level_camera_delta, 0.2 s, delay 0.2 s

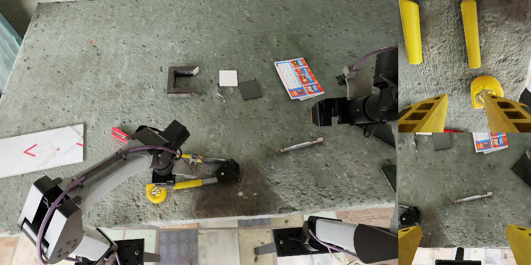R 345 533 339, -5 89 46, 100 1 8, 94. L -114 749 251, 3 100 3, 3 3 -100, 42. Camera 847, -2 88 48, 100 2 0

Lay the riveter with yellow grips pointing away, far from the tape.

R500500500 L604495560496512489499
